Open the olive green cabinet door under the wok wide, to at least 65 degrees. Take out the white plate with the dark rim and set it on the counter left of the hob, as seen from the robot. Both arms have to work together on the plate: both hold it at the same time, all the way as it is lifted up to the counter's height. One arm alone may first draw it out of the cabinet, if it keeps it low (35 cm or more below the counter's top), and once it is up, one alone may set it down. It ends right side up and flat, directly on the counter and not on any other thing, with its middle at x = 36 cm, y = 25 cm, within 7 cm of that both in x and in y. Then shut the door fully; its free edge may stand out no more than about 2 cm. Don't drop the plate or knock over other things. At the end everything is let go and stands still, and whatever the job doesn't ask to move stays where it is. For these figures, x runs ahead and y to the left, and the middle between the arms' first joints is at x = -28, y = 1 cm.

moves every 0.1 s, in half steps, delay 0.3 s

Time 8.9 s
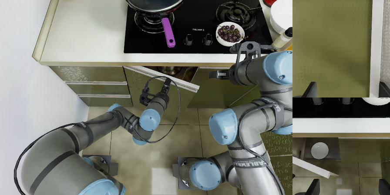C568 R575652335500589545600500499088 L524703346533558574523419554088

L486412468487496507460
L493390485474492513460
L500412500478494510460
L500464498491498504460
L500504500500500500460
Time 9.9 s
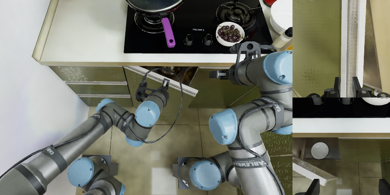C568 R575652335500589545600500499088 L521686340529568567527427563015

hold
hold
hold
R500506500500498498460 L503490507498500500500
R500512502500494498460 L507482515496500503500
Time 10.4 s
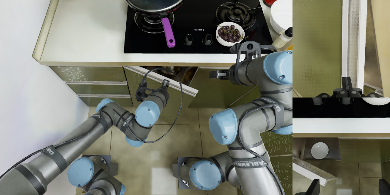C568 R575652335500589545600500499088 L521686340529568567527427563000

R500518502501492496460 L510478521494500503500
R500518502501492496460 L510480522493500503500
R500518502501492496473 L508480523493498503500
R500514502499492496484 L507482517494498503500
R501518504499492496500 L507484515494498503500
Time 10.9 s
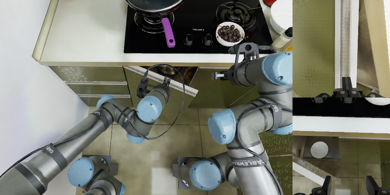C568 R575654335500589546600499503051 L523683342528570565528429565000

R501524504499492496500 L509482517494500503500
R501530504501490494500 L510478521493500503500
R501530504501490494500 L508478521493500503500
R501528504501490494500 L508480521492500501500
R501522504499492496500 L507484517
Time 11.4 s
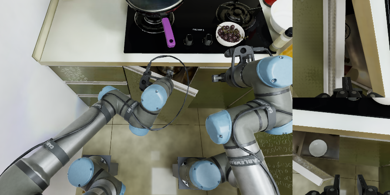C568 R575658336500589546599495509029 L525678346526574562529433568000

R500524502499490496500 L510494519493496503500
R501526504499488494500 L510502522489494506500
R501530504501488494500 L513506528485492507500
R503524504501490494500 L513506524489494504500
R503526504501490494500 L510514521489492504500
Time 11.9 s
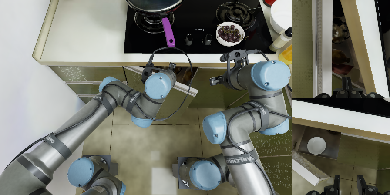C568 R575664337500589546598491517029 L527674351524578558529437572000

R501526504501488494500 L508522519487492505500
R501530504501486494500 L510526519485492505500
R500524502499490496500 L507522515489496504500
R500524502499490494500 L504524509491496504500
R501526504499490494500 L501530504493498503500
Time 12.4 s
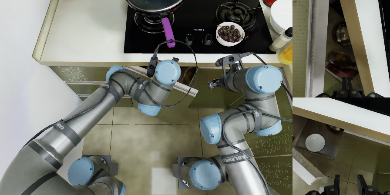C568 R576670338500589546596486526029 L529677356518584551527446580000

R501530506500486492500 L500534502491496504500
R501526504501488494500 L500530502492498501500
R500526502501490494500 L500530500492498501500
R501526504501490494500 L500532500492498501500
R501528504501488494500 L500538500491498504500
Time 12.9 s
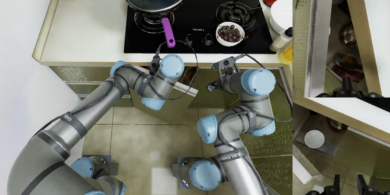C568 R576675339500589546592482534029 L530683357514588545526453584000

R501524504499488494500 L498532500493498503500
R502526502499486494500 L495522493494498503500
R501526504500484492500 L491516483
R501532504500482492500 L490512481
R501530504500482490500 L491504483
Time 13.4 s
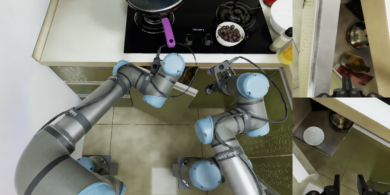C568 R576681339500588547588478542029 L530689358512591540526458587000

R501530504500482490500 L491500485
R501530504500482490500 L491500483
R501530504500482492500 L492500481
R501530504500482492500 L492502479
R501530504500484492500 L487502476
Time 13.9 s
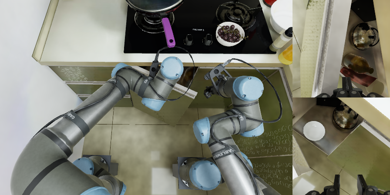C568 R576687340500588547579471554029 L528691354511591539525459588000

R501532504500488492500 L483502473
R501530504499490494500 L480500469
R501530504499490496500 L480500471
R501530504499490496500 L482500471
R501532504501490496500 L480502471
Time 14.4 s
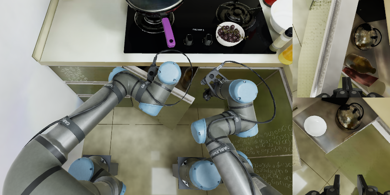C568 R576694341500588547570466563029 L526691349511591539525459588000

R501526504501492496500 L483502475
R501526504501492496500 L479502477
R502526502499492494500 L478502480
R503530504499490494500 L473502477
R503530504499490494500 L473500477
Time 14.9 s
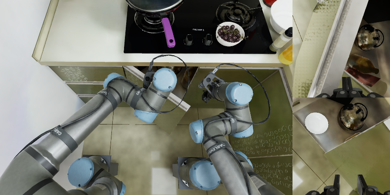C568 R576700342499588548564464568029 L522691343511591540525459588000

R501530504501490496500 L473500477
R500530502501492496500 L474500479
R500524502501492496500 L478502482
R501526504499492496500 L477502484
R501526504499490494500 L475502484
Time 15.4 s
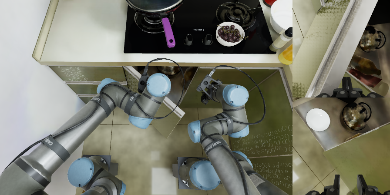C568 R576707343499588548557461572029 L516691338511591540525459588000

R501530504499490494500 L468502482
R502530502501490494500 L470502481
R501530504501490496500 L470502481
R503530504501490496500 L470502483
R500522502499494496500 L477502488
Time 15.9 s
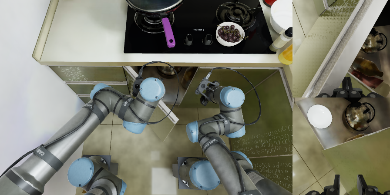C568 R576712344499588548551459576029 L511691335511591540525459588000

R500522502499494496500 L477502488
R500524502499492496500 L475502488
R503530504499490494500 L467502486
R503530504499490494500 L467502488
R501530504501490494500 L469502487
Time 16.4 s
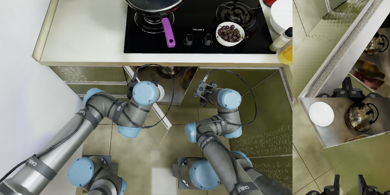C568 R577718345499588548544457579029 L505691331511591540525459588000

R501530504501490496500 L469502487
R500530502501490496500 L469502487
R501528504499490494500 L466502490
R500530502499490494500 L468502492
R501530504499490494500 L466502492
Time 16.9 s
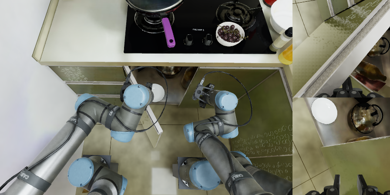C568 R577724346499588548536455582029 L499691329511591540525459588000

R500530502501490496500 L468502492
R500526502501490496500 L470502491
R502526502501492496500 L470502493
R503528504499490494500 L469502496
R503530504499490494500 L465502498
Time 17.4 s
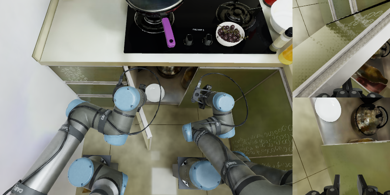C568 R577730347499588548528454584029 L491691327511591540525459588000

R501530504499490494500 L465502498
R500530502501490496500 L465502496
R500524502501492496500 L473502497
R502524502501492496500 L473502499
R500522502499492494500 L474502501
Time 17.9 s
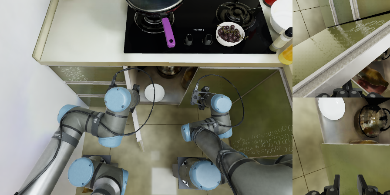C568 R577737348499588548520453586029 L484691327511591540525459588000

R500526502499490494500 L470502502
R500524502499490496500 L474504501
R502522502499492496500 L476504502
R502520502499494496500 L478502502
R500516502501494496500 L480502502
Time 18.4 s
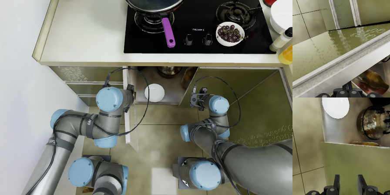C568 R577742348499588548512452587029 L478691327511591540525459588000

R500516502502494498500 L482502501
R500514500500494498500 L484502501
R500514500 L486502503
R500512502500496498500 L488502502
R501510504 L488502502
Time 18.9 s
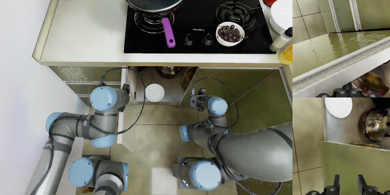C568 R577746349498587549506452587029 L474691328511591540525459588000

R500508502502496498500 L488502500
R500508500500496498500 L490502500
R500508500 L490502502
R500508500 L492502501
R500506502500498498500 L492502501
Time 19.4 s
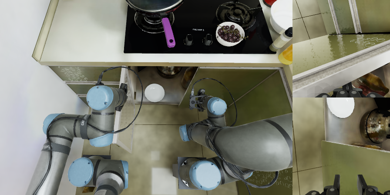C568 R577748349498587548503452587029 L471691328511591540525459588000

R500506502 L494502499
R502506502 L494502501
R500504502502498500500 L494502501
R500504502 L494502501
R500504500500496498500 L494502499
